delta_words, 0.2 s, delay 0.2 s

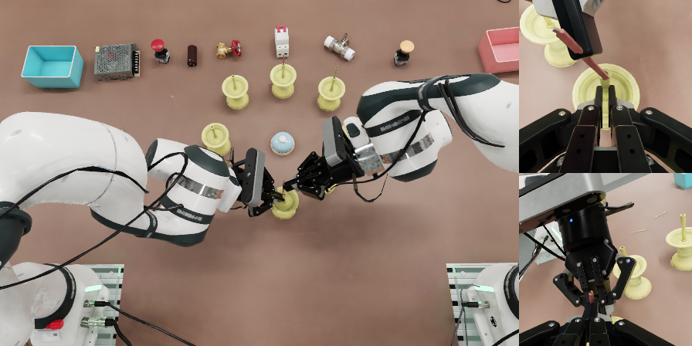R 33 894 271, -85 50 -19, 1 38 93, 3. L 9 955 261, 71 70 -6, -9 1 -100, 7. Camera 1051, -4 95 32, 100 4 0

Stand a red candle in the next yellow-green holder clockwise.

R right 1 up 4 near 3 tipaway 0 close 3 L left 2 down 4 near 2 tipnear 1 close 7
